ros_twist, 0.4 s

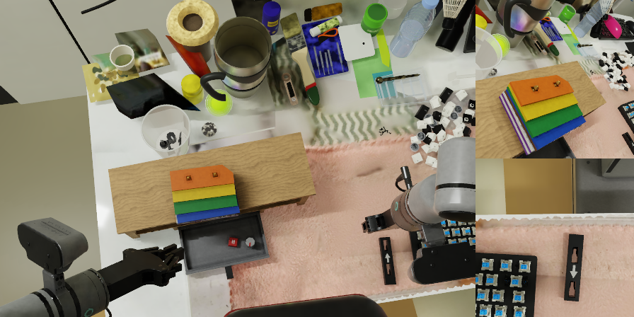R 223 -229 101, 1 0 -100, -3 100 0, 43. L 213 121 195, 31 -70 -64, -47 -70 54, 11. Camera 126 36 989, 27 -4 -96, -14 -99 0

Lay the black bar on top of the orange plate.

right_twist: {linear: {x: -0.017, y: -0.038, z: -0.034}, angular: {x: 0.01, y: 0.00, z: -0.20}}
right_gripper: {position: 0.044}
left_twist: {linear: {x: 0.000, y: 0.000, z: 0.000}, angular: {x: 0.00, y: 0.00, z: 0.00}}
left_gripper: {position: 0.010}
